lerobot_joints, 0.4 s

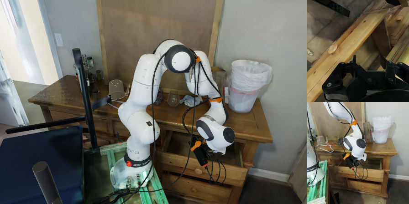R joints 15 14 -23 -151 59 132 -78, 341 49 -55, -11 59 -80, -26 76 60, 66. Camera -153 -713 817, 26 81 -52, 95 -30 0
{"j1.pos": 15.5, "j2.pos": 14.1, "j3.pos": -23.4, "j4.pos": -150.9, "j5.pos": 59.4, "j6.pos": 132.1, "j7.pos": -77.6, "grip.pos": 75}

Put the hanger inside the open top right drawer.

{"j1.pos": 28.7, "j2.pos": -8.6, "j3.pos": -11.5, "j4.pos": -160.6, "j5.pos": 39.9, "j6.pos": 142.7, "j7.pos": -17.6, "grip.pos": 56}
